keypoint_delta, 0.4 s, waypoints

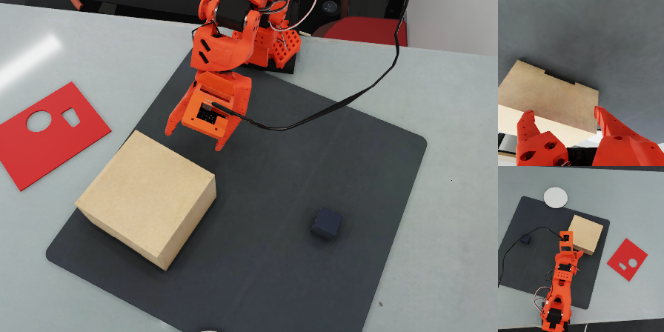R -57 441 236, -21 82 -54, 98 16 -14, 56. Camera 514, 0 91 41, 100 1 0

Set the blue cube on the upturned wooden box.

R531476465541511486527518546
